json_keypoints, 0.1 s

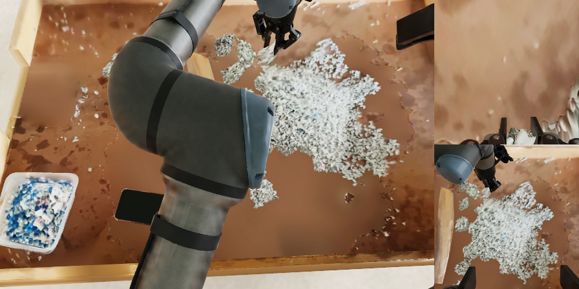R 380 -307 433, 49 0 -87, 1 -100 1, 88. L 740 -215 36, 0 0 -100, -67 -74 0, 28. Camera 67 6 767, 46 -6 -89, -7 -100 3
{"right": {"points": [321.4, -306.7, 537.8, 379.0, -253.5, 432.3, 380.4, -361.0, 433.6]}, "left": {"points": [740.6, -215.5, 155.9, 724.1, -232.7, 35.8, 756.4, -197.1, 35.9]}}

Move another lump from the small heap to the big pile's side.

{"left": {"points": [740.7, -215.4, 152.7, 733.4, -222.3, 32.7, 746.8, -207.4, 32.7]}}
